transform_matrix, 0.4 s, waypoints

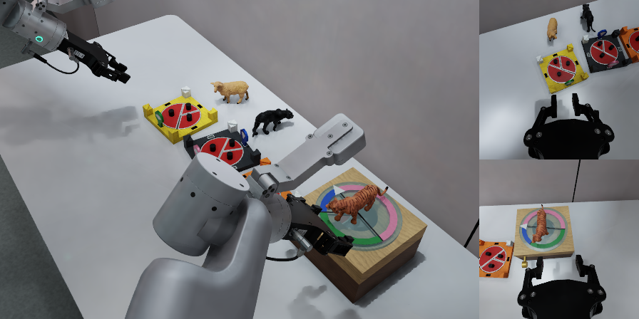R 529 -265 192, 74 0 -67, 0 -100 0, 55. L 479 282 152, 68 -19 -71, -27 -96 0, 25. Camera 203 -529 717, 41 58 -70, 82 -57 0
right matrix: 0.671 -0.001 0.742 0.529 -0.004 -1.000 0.002 -0.265 0.742 -0.004 -0.671 0.192; gripper: 0.055
left matrix: 0.684 -0.269 0.678 0.479 -0.189 -0.963 -0.191 0.282 0.704 0.003 -0.710 0.152; gripper: 0.025

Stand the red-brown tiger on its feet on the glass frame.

done
